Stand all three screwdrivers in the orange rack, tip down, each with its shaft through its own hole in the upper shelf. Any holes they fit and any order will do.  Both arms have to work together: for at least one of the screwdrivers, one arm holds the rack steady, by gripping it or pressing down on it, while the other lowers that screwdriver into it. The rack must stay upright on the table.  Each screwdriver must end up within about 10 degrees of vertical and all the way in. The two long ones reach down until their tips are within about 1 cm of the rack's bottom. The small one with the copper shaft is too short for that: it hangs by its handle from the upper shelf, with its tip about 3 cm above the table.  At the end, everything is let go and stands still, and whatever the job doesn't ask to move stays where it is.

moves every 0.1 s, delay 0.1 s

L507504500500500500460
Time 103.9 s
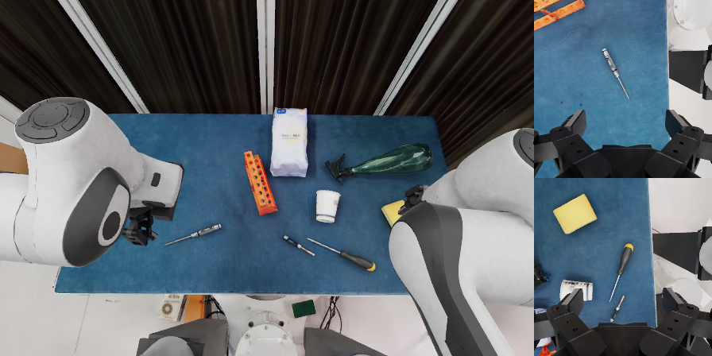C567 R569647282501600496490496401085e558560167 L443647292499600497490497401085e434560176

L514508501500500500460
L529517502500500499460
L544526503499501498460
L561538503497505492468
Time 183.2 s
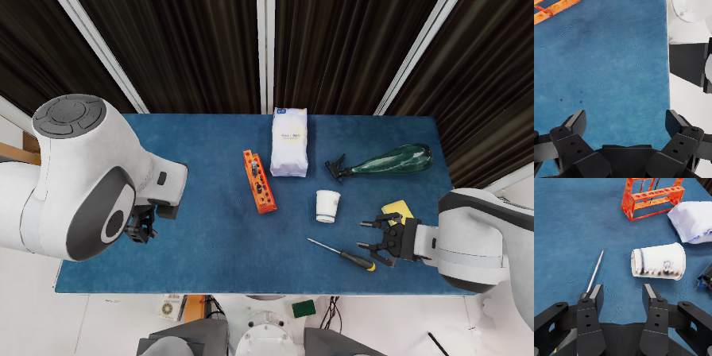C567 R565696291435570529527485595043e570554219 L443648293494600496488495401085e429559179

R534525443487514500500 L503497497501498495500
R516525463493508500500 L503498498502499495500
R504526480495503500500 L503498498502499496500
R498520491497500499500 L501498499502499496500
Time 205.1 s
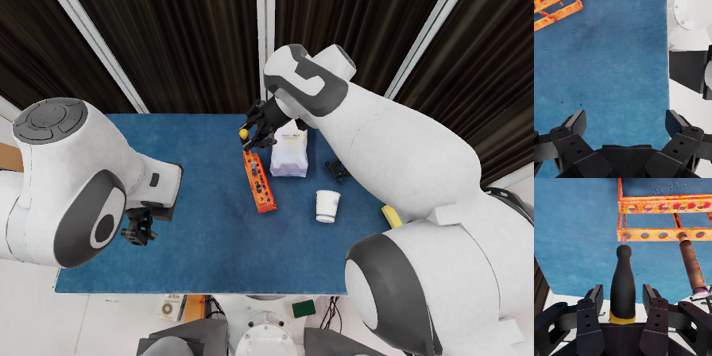C567 R483676356433572484526503403046e547578260 L443647292499600497490497401085e429560177

R501498500
R501498500
R500498500
R500498499
R500498499
R500498499
R500498499
R500498499
R500498499
R503493500
R506488500
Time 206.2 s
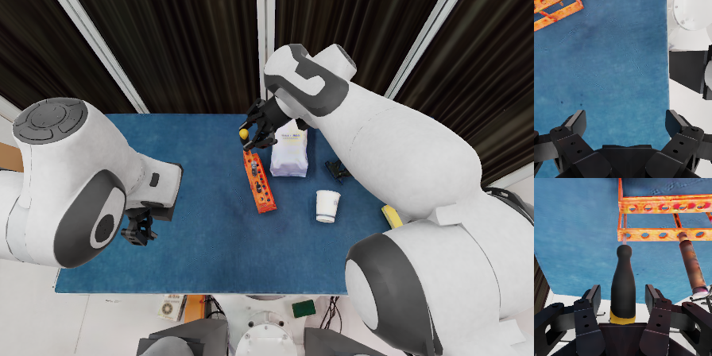C567 R483676356433572484525503403049e547578260 L443647292499600497490497401085e429560177

R512477501
R517467502
R521460501
R523457502
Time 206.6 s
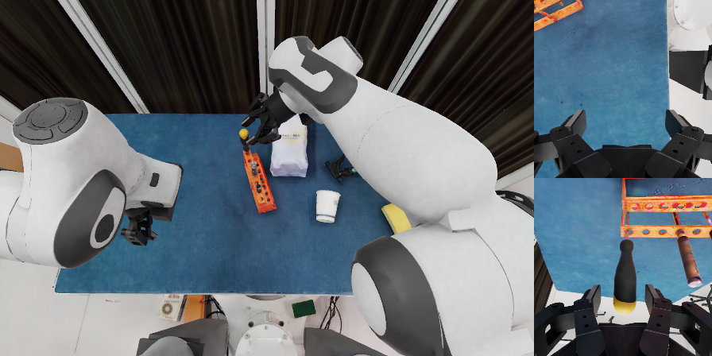C567 R486670357433573486526505403049e549576258 L443647292499600497490497401085e429560177

R519463502
R514471502497500500500
R511479501497500500500
R510485502497500500500
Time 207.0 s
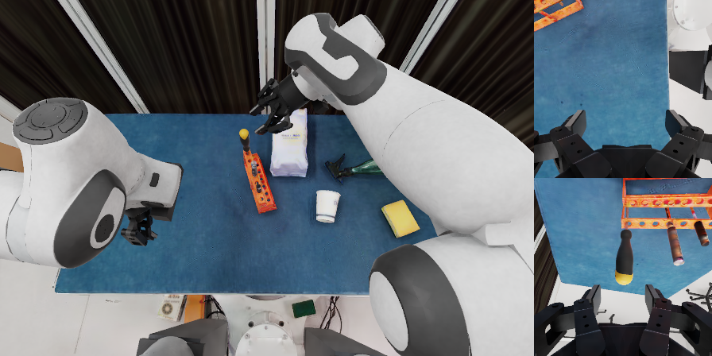C567 R492659358432572486526505403049e552573255 L443647292499600497490497401085e429560177

R519487504497500499519
R528487506497500499519
R529489507497500500516
R527491507497500500506
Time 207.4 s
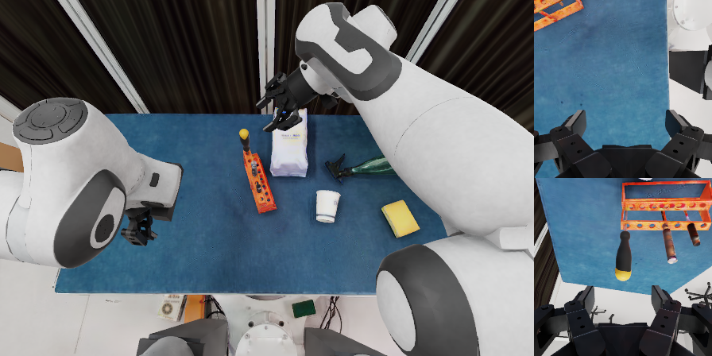C567 R496656358433573486526505404062e553572254 L443647292499600497490497401085e429560177

R517494504
R507497502
hold
hold
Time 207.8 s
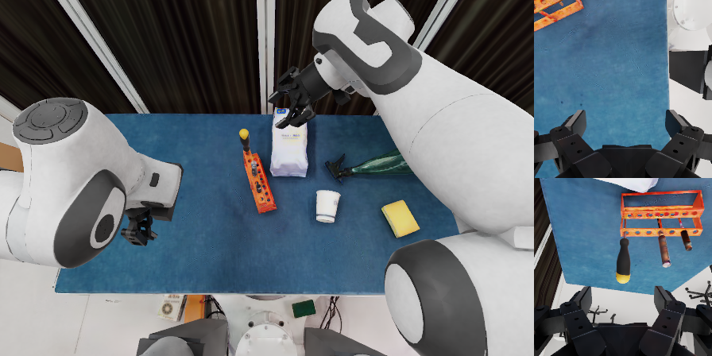C567 R503653360432572486525504403068e555572254 L443647292499600497490497401085e429560177

hold
R499501502
R500502503
R500503503
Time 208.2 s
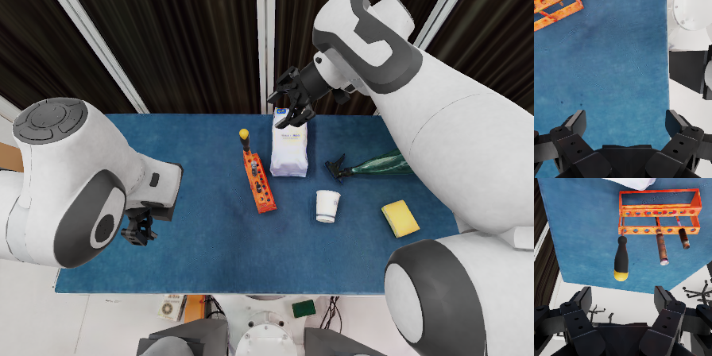C567 R503653359432572484526503404068e555572255 L443647292499600497490497401085e429560177

R500503503
R499502502
hold
hold
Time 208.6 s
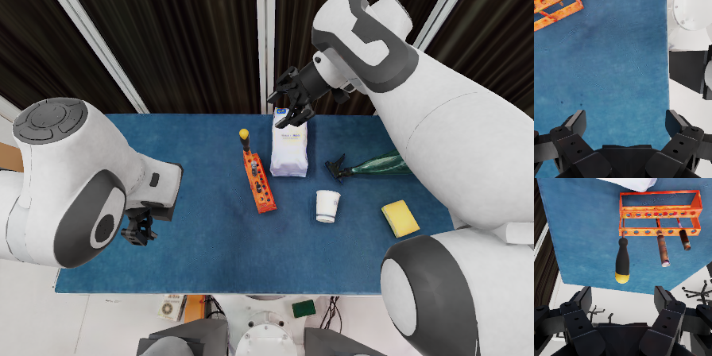C567 R503654360433572484526503403068e555573256 L443647292499600497490497401085e429560177

hold
hold
hold
hold
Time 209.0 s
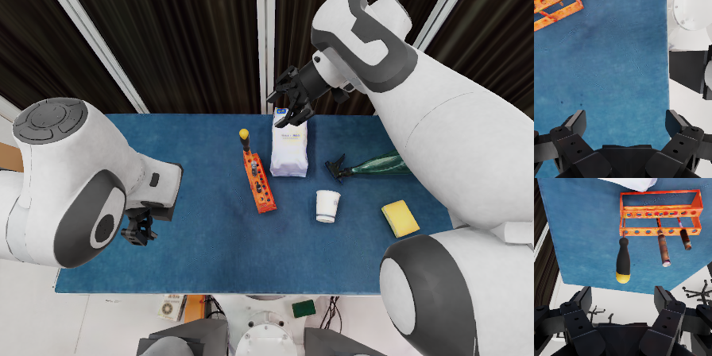C567 R503653360433572484526503403068e555573256 L443647292499600497490497401085e429560177

hold
hold
hold
hold
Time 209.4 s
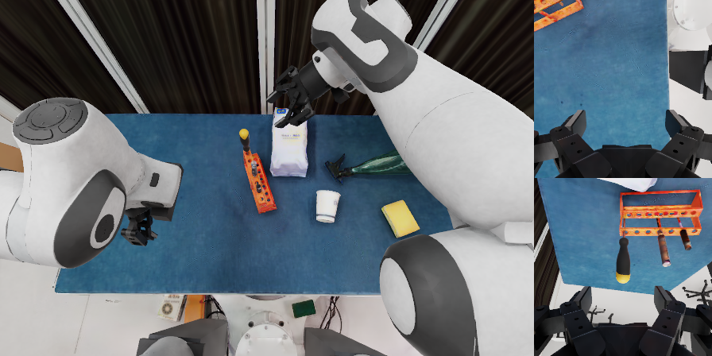C567 R503653360433572484526503403068e555573256 L443647292499600497490497401085e429560177

hold
hold
hold
hold
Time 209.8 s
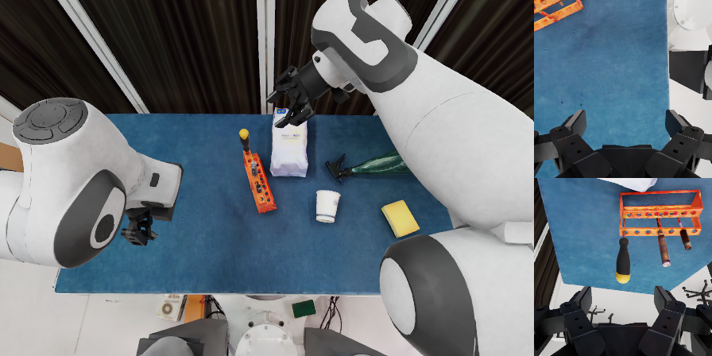C567 R503653360433572484526503403068e555573256 L443647292499600497490497401085e429560177

hold
hold
hold
hold
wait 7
done
